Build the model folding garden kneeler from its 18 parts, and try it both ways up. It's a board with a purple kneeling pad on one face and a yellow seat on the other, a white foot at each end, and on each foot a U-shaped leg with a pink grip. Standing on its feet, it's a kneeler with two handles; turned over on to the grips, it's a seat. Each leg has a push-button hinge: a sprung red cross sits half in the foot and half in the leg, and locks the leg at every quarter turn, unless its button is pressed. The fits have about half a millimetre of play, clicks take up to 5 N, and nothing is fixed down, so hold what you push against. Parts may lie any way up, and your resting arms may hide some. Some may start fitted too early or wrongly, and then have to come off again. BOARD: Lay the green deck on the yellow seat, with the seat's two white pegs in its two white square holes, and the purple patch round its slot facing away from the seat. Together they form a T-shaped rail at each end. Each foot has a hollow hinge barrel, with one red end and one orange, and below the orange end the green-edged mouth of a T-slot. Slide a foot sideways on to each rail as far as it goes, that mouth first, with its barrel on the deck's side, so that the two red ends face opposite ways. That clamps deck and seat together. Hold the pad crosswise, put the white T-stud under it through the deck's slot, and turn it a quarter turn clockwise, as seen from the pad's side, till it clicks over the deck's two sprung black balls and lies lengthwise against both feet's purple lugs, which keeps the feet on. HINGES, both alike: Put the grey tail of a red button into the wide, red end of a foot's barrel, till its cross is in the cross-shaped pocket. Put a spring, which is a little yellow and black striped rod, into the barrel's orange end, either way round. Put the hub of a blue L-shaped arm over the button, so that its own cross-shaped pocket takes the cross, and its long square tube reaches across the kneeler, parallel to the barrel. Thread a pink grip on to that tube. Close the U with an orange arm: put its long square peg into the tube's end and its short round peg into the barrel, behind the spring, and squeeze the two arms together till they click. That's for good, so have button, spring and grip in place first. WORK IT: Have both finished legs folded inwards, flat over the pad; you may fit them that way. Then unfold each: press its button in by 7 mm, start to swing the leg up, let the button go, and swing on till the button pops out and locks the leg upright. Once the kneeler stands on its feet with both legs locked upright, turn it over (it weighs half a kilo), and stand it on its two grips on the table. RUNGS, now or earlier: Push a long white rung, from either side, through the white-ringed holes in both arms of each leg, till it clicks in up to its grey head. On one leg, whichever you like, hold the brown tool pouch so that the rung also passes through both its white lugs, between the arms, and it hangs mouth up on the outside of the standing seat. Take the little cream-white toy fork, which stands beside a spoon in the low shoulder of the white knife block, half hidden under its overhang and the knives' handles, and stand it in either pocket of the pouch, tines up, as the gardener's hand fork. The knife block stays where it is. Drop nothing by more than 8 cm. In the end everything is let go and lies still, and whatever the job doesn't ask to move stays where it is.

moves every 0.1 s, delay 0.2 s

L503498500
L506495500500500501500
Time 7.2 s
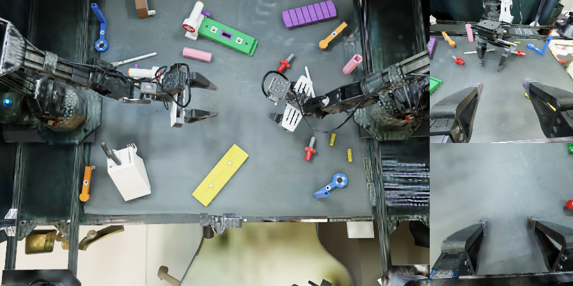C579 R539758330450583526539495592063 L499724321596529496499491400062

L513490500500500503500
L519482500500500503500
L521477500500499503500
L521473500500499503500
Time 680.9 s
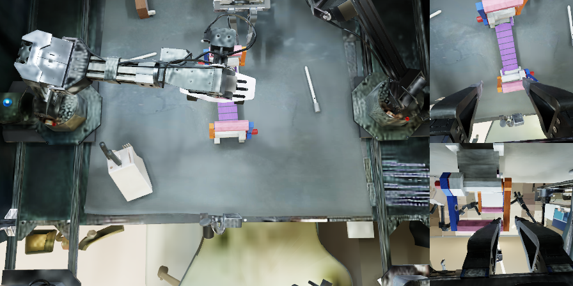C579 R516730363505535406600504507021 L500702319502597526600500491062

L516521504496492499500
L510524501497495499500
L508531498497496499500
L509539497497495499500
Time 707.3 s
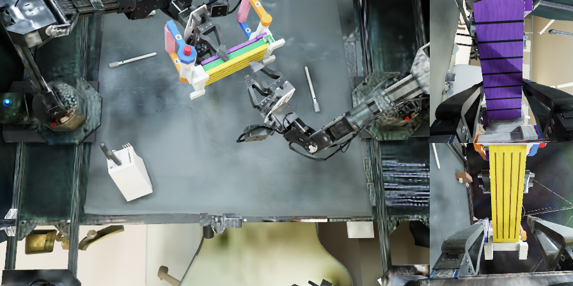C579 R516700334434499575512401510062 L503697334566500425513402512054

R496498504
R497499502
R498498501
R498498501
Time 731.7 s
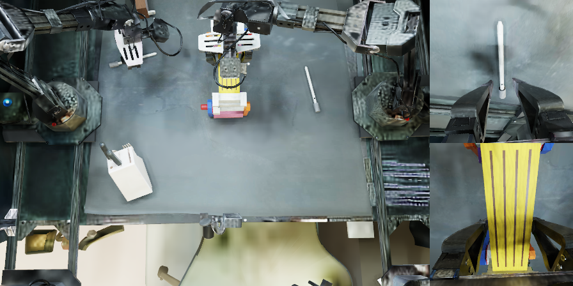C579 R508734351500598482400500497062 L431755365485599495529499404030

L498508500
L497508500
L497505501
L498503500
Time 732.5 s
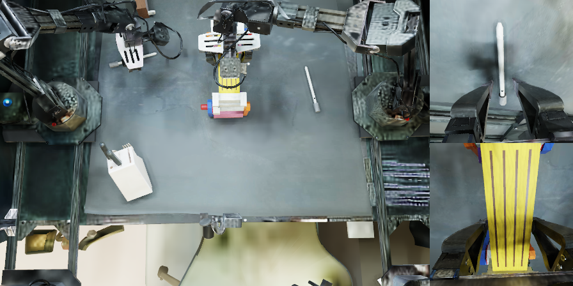C579 R508734351500598482400500497062 L431758364485599495528500404030

L499499501501500500484
L500499501500500500495
L500499501500500500495
L500499501500500499495
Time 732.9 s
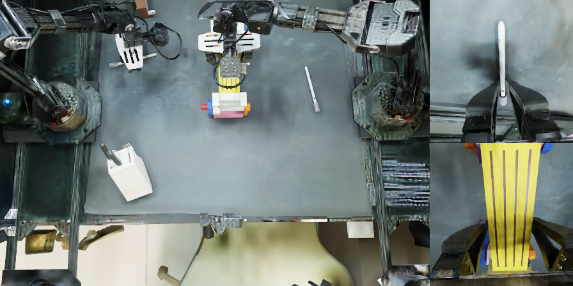C579 R508734351500598482400500497062 L430759364484599495528500404006

hold
hold
hold
hold
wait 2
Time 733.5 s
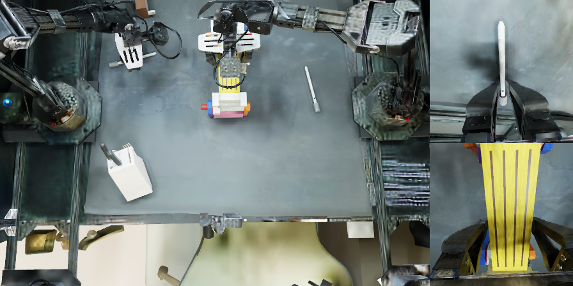C579 R508734351500598482400500497062 L430758365485599495528500404006

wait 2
R500494501
R500488502
R500475504
R500466507
R501467506499506503500
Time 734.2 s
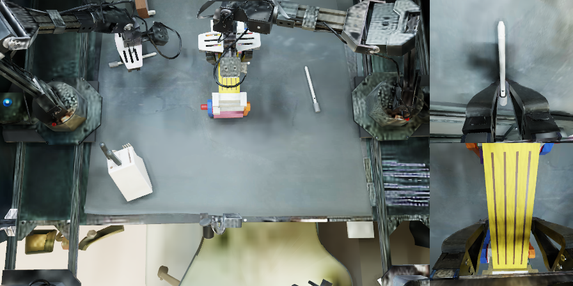C579 R508732350501598482400500496062 L430758365485599495528500404006

R501472505499512505500
R501479501497517506500
R502485498496520507500
R504490497495521507500 L501494500
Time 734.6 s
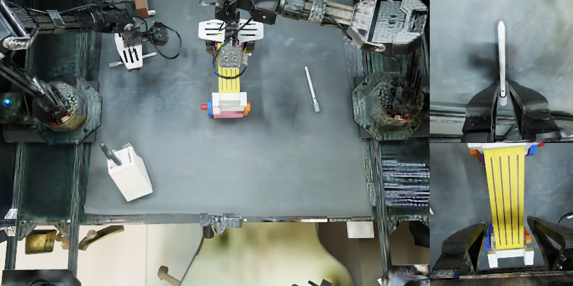C579 R508722352496598481400497505062 L430758365485599495528500404006

R504491497495521507500 L500489500
R503492496495522507500 L506479499500496500495
R504492496494522507500 L513472499500492500495
R503492496494522507500 L524471499501485499495
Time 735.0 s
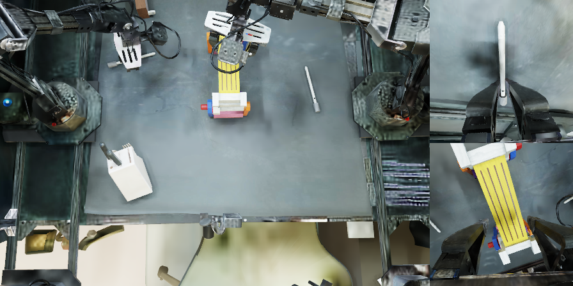C579 R508717350483596479405489530062 L430756364485599495529499404006

R503492497495522507500 L531472497500481499495
R503494498495522507474 L536473496500480498495
R503494497495522507474 L536475496500479499495
R503493496495521507485 L535476496500479499495
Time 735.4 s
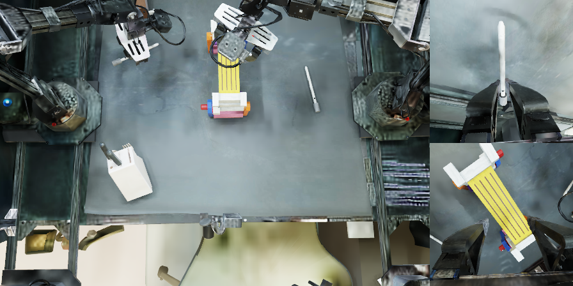C579 R509713348469593480418484554057 L437747364486599492547499412006

R503494496494521507500 L536476496499479499495
R502495495494521507500 L536476495499479499495
R502495493494521507500 L536476495499479499495
R501495492495520507500 L536475495500479499495
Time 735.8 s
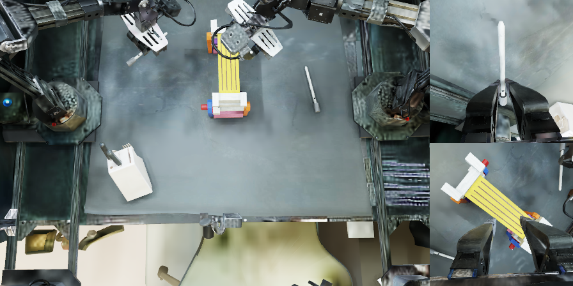C579 R510710348456588485437481576038 L448739363490599489570498428006

R501495492496520507500 L536475496500479499495
R501495493496520506500 L536475495499479499495
R501496493495520506500 L536475496499479499495
R502497494495520506500 L536475495500479499495
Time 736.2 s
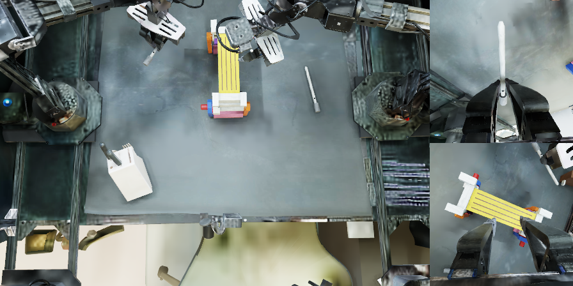C579 R510706346445583493462482591038 L459730362495599486587498451006

R502496494496520507500 L536475495500480499495
R501496494496520507500 L536474494500480499495
R500495493496519507500 L536474495500479499495
R501497494497519506500 L536474495500479499495
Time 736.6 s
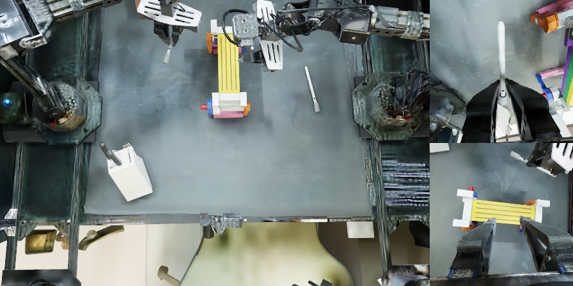C579 R511702345438578504489486598038 L470722361499599484597497476006

R501497494497519506500 L535474494500479499495
R501497495497519506500 L535473494500480498495
R501496495497518506500 L535473494500480498495
R501496495498518505500 L535473494500480498495
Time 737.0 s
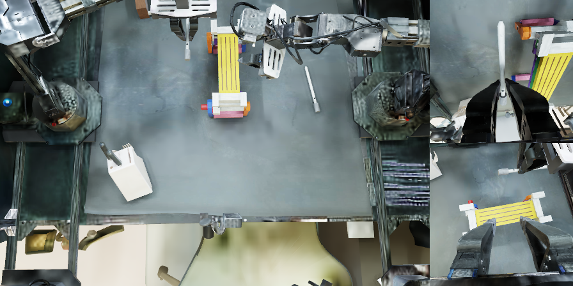C579 R512699344434573517517493598038 L482714360504599485600496505006

R501498495498519505500 L535473494500479499495
R501497495498519505500 L535473494500479499495
R501497495498517505500 L532475493500481499495
R500499497500511503500 L522481494500488498495
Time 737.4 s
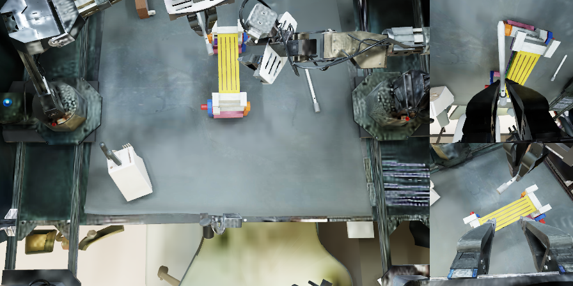C579 R513696342434569530543501590038 L493706360509599486595496532006

R499496497500512503500 L517486495501492498495
R498494497498516504500 L515487496501492499495
R498494495498518505500 L511490497501495499495
R497495494498519505500 L506493496
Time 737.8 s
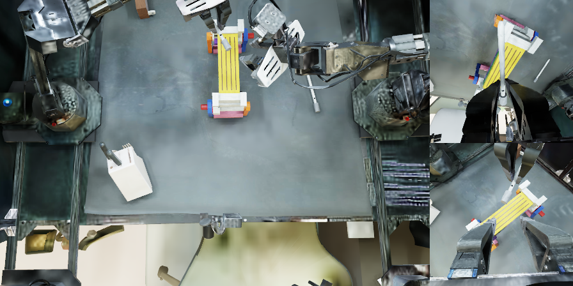C579 R515693342437567541560508580038 L501701359512598488588495547006

R497495494498519505500 L503495497
R497495494498519505500 L502496498
R494500499499516504500 L503495498
R492504502500511502500 L502496498
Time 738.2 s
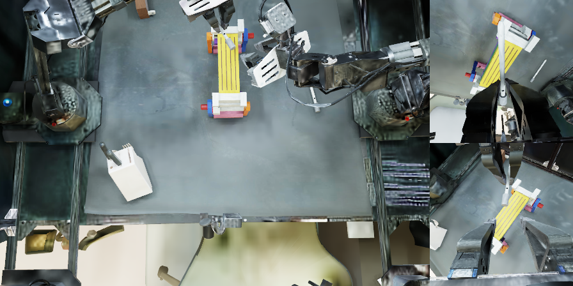C579 R516690341444565552577518561038 L502700359513598488587495550006

R491506503501507501500 L502497498
R491506503502504500500 L501498498
R491507503 L501497498
R490507504
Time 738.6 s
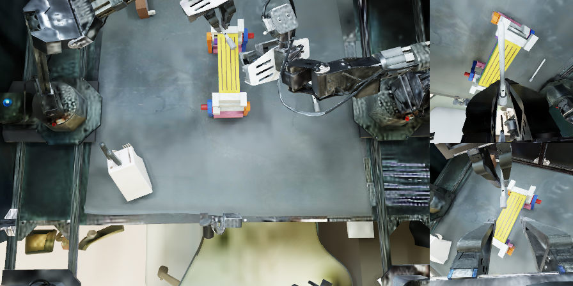C579 R516689341449564558584522549038 L503699358513598489586494550006

R490508504
R491507504
R493505504
R494505503
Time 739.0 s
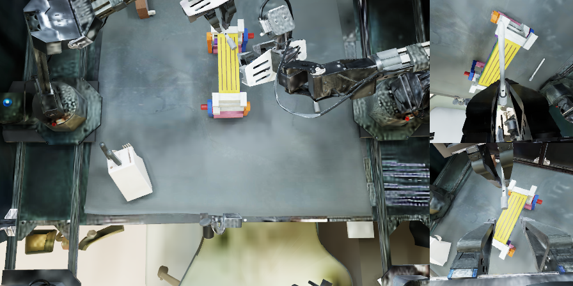C579 R514691342449564558584522549038 L503698358514598489587494550006

R494505503
R494504503
R494504503
R496503502
R497501502
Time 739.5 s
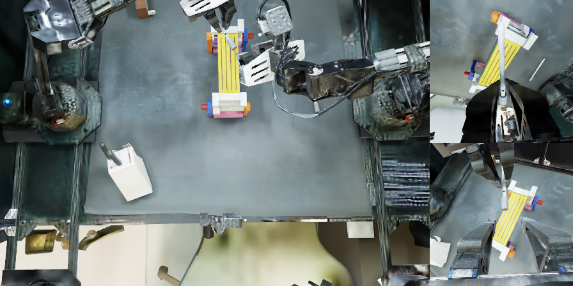C579 R514691342450564559584521549038 L503698358514598489587494550006

hold
hold
hold
hold
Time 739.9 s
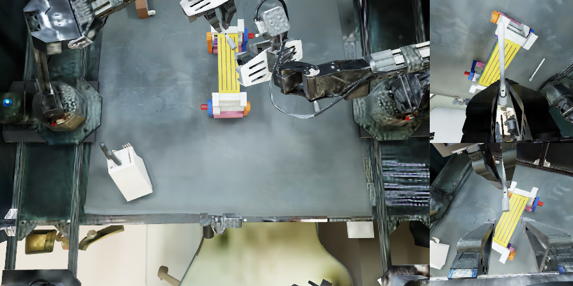C579 R513692342450563559584521549038 L503698358514598489586494550006

hold
R498502502
R496505504
R493509509
R491512511501501499500
R493511510
R495510508
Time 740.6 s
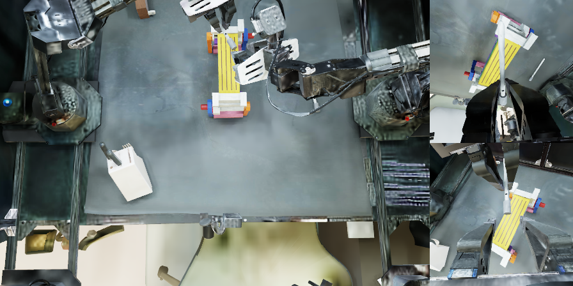C579 R511694344450563559584521549038 L503698358514598489586494550006

R495507506
R496507506
R497506505
R498506504
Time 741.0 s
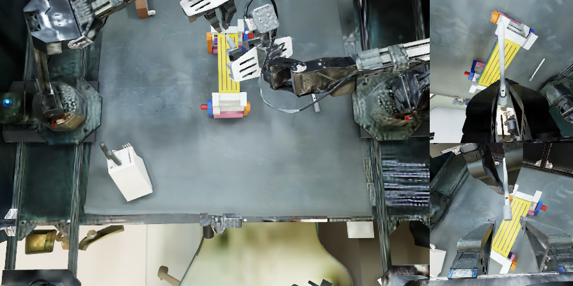C579 R508696347451563560585520549038 L503698358514598489586494550006

R498506504
R498506504
R499506504
R500505503
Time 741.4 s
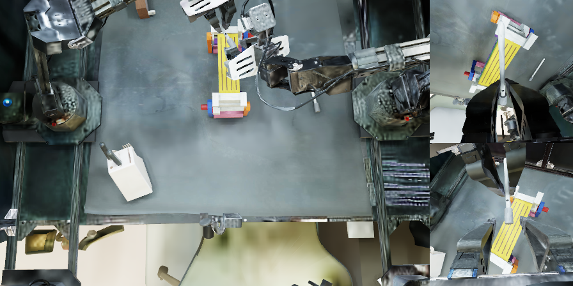C579 R507698348450563560585520549038 L503698358514598489586494550006

R500504501
R500503500
R501503500
R502502501500500499463
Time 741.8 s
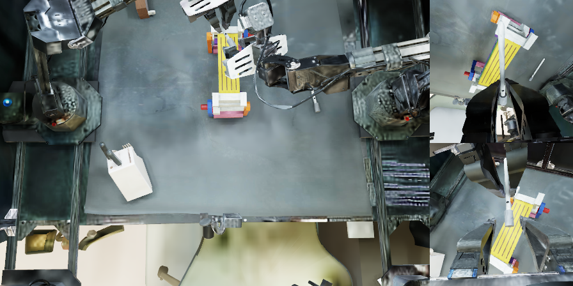C579 R506699349450563560585520549038 L503698358514598489586494550006

R501502501500500500463
R501501500500500500477
R501501500500500500487
R501501500500500500487
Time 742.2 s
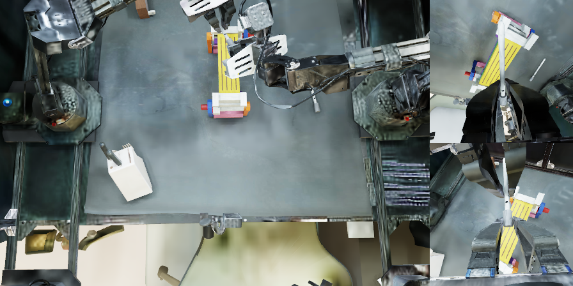C579 R506699349451563560585520549014 L503698358513598489587494550006

R501501500500500500487
hold
hold
hold
hold
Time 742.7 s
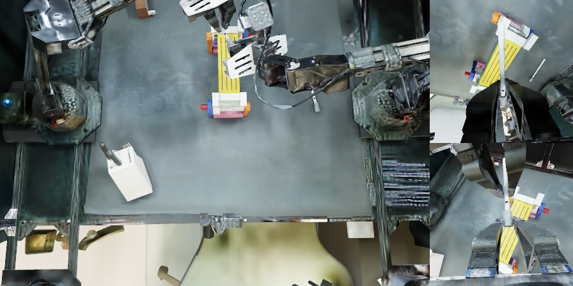C579 R506699349451562560585520549014 L503698358513599489587494550006

hold
hold
L500501500499500500514
L500500501500500500511
L500500500500500500508
L498501501
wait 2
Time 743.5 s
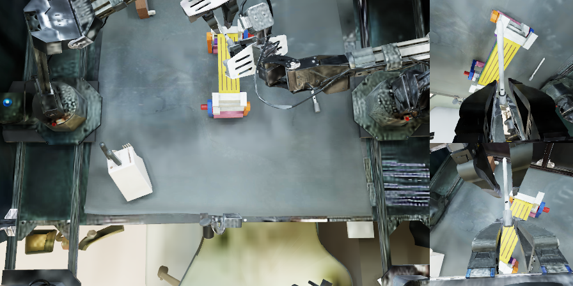C579 R507699349451563560585520549014 L503698358514598489586494550017

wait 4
L499495501
L498489501
L497478504
L497471506
R509496503500499496490 L495475509498501495500
R517491506499498493490 L493484510497503490500
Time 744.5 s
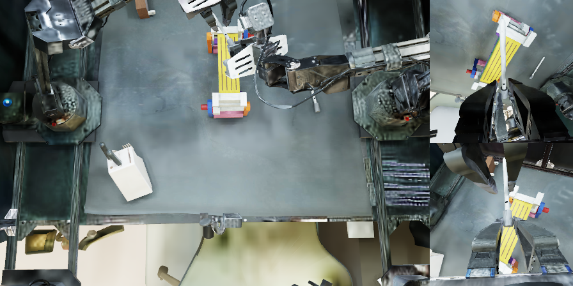C579 R507699349451563560585520549014 L502694358513598489587494549017

R529487511498497489490 L489501514496504487483
R535485515497497487490 L486511513496505485483
R534486514497497488490 L487516512496504486495
R532489512496497489490 L488523511496504487500
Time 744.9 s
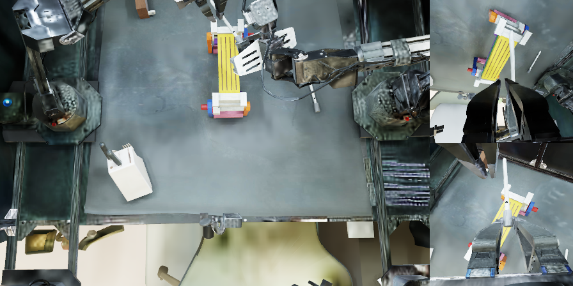C579 R513697351456568558585510552014 L499692361522596484588487545003

R532490511496496489490 L487529511496504487500
R533491511496496488490 L488533511496504488500
R533493510495495488490 L488533512496503488500
R533494508494495489490 L488534511497503489500
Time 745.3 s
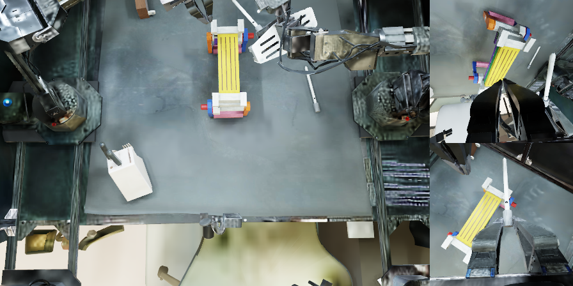C579 R525694356465576554582497557014 L494701365534591478589476539000

R532493508493495490490 L489534510497502489500
R533494507493494489490 L490536510496502490500
R532495506492494490490 L490536510496502490500
R531495505492493490490 L490537510496502490500
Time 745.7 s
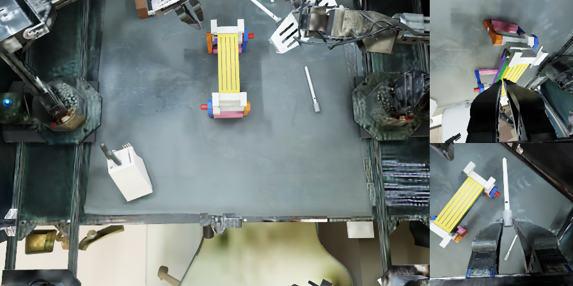C579 R537693359474584547576488564014 L489715368544586473587466535000

R519495503495496495490 L495526507497501494500
R518496502494496496490 L496528506497501494500
R521496500492493494490 L495534506496502492500
R529496502491493492490 L492542508495502491500
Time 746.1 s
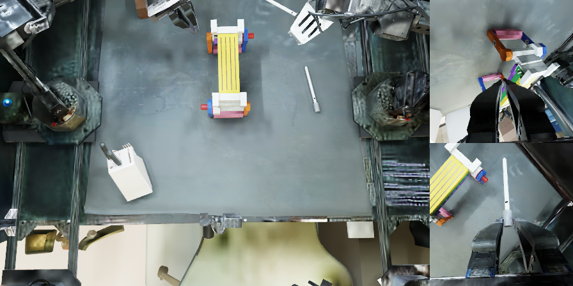C579 R548692361481590539569484571014 L486725370551580469585458532000

R518497502494496496490 L495530508496500495500
R521496500492494496490 L500528505496500495500
R529497498488490494490 L505530503496502494500
R524498500490493496490 L504525502497501495500
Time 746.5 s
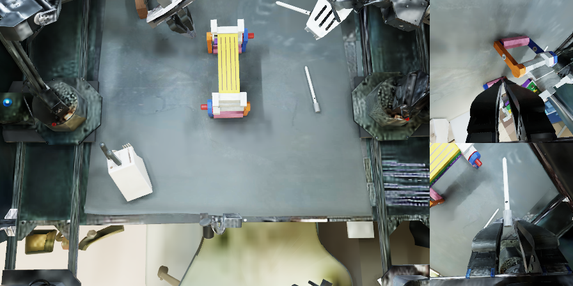C579 R557691362486594530561484577014 L483735373557575465582451530000

R525499499488492497490 L505514503498499497500
R527500495486488497490 L507506502
R532503495483487498490 L506504501
R530506494482486500490 L504503501
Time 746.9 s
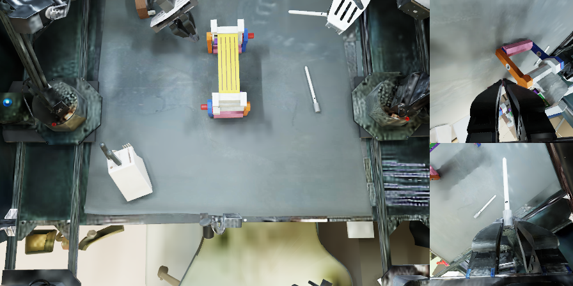C579 R567690362490598517550490586014 L485742373560571463580448529000

R525510492482486504490 L504501501
R520512492482486506490 L504500501
R513515492483487510490 L504500501
R508518493484488513490 L504500501
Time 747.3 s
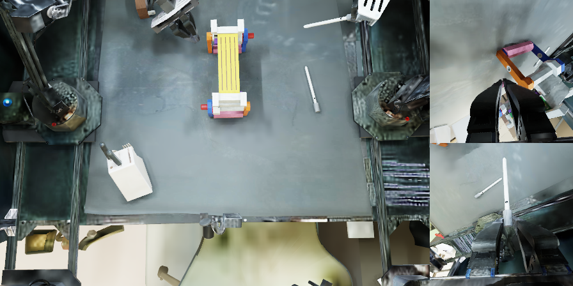C579 R578691361488599496533508594014 L485743373560571463580448530000

R501521496486489516490 L503500501
R496524498488490518490 L503500501
R488529502492492521490
R484533506495493523490
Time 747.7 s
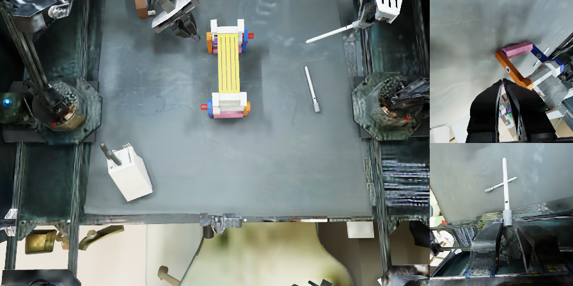C579 R582697359476595478515526595014 L486743373560570462580448531000

R481535510498496522490
R480537512500498521490
R483528510499500516490
R483528511501501514490
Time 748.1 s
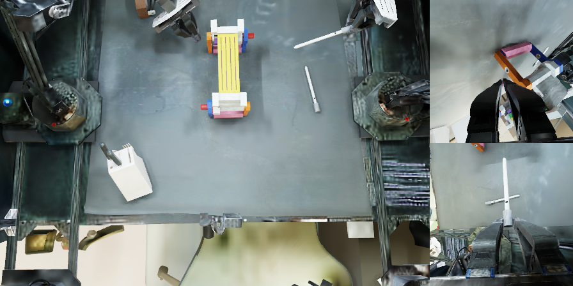C579 R578707361456586472498530596014 L486743373560570462580448530000

R482532513503501515490
R482533514504502515490
R483535516504504513490
R483536516505505512490
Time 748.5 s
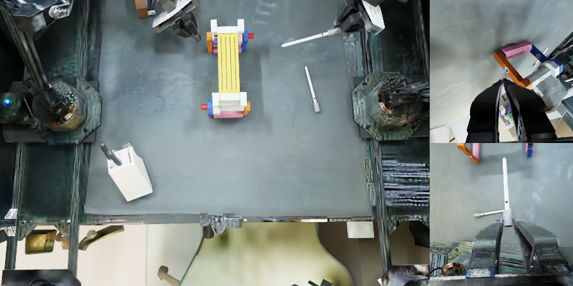C579 R573718365443578476491523597014 L486743373560570462580448530000

R483537517506505512490
R488527511502504509490
R489527511502505507490
R487531512504505507490
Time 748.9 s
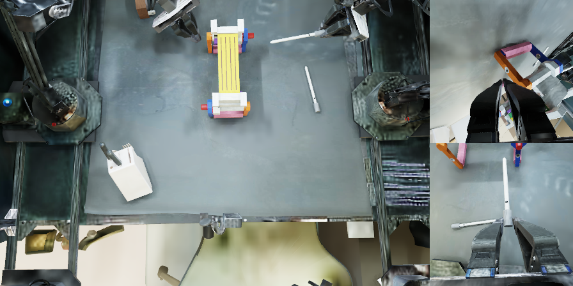C579 R568729371432572485490511599014 L486743373560570462580448530000

R487534513504506507490
R488529509502505506490
R487525504501504505490
R487521501500504503490
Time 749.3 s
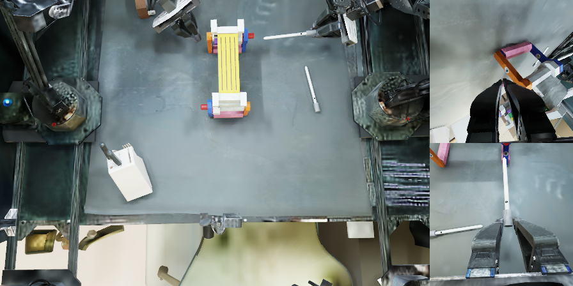C579 R565739376427568493493502600014 L486743373560570462580448530000

R487518498499503503490
R489515497499503502490
R491513497498503502490
R493511496497502502490
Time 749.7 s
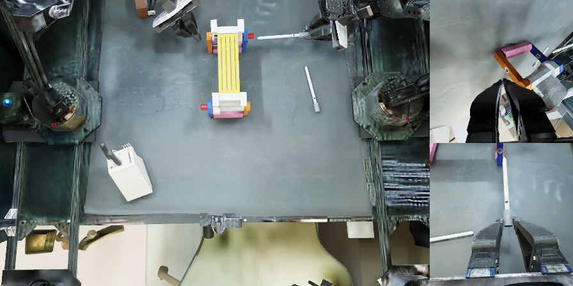C579 R561745378424565498495497600014 L486743373560570462580448530000

R494509496497502501490
R494507494497502501490
R493505493
R493505492497501501490
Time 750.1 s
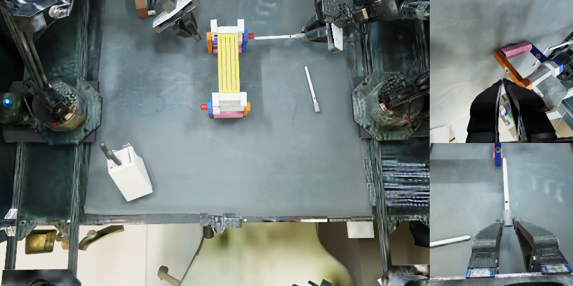C579 R559747378424565500496496600014 L486743373560570462580448530000

R493505492
R495504493497501501490
R497504494497500501490
R498504495497501501490
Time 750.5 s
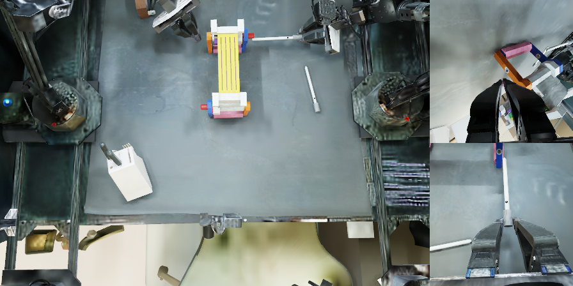C579 R557748377423564500497496600014 L486743373560570462580448530000

R499504495497501500490
R499503495497501500490
R499504495497501500490
R499503496497501501490
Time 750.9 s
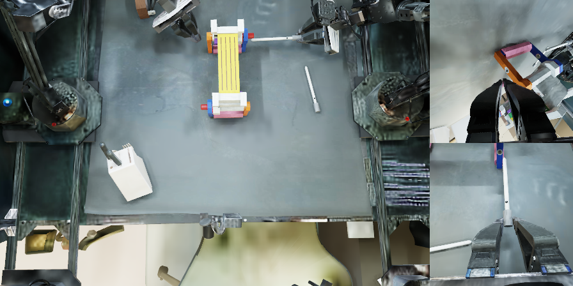C579 R557748377423564500496496600014 L486743373560570462580448530000

R499502497
R499501498
hold
hold
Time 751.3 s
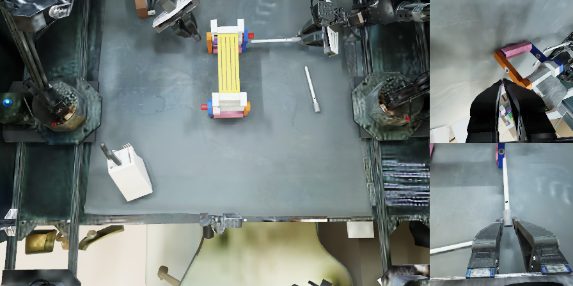C579 R557749376423564499497498600014 L486743373560570462580448530000

L502500499
R499499499 L504500499499500500500
R497499498 L506501499
R497498498 L508501498
R497498498 L508501497498499500500
R498498500 L508500497
